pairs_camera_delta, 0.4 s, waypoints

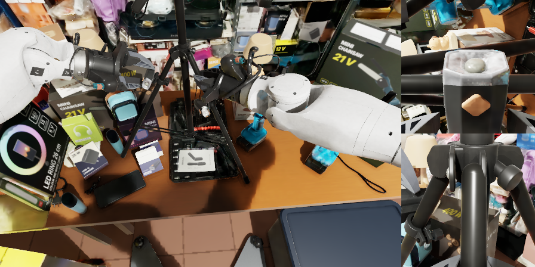R -3 -151 619, -73 -37 57, 65 -63 42, 15. L -146 -164 635, 78 -1 63, -49 62 61, 55. Camera 790, 0 -57 -82

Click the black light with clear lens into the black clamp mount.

R: position x=+23 y=+11 z=-17 rotation rx=+0.0 ry=+0.1 rz=+0.0 grip=+29 | L: position x=-49 y=+7 z=-45 rotation rx=+0.5 ry=+0.3 rz=+0.3 grip=+1
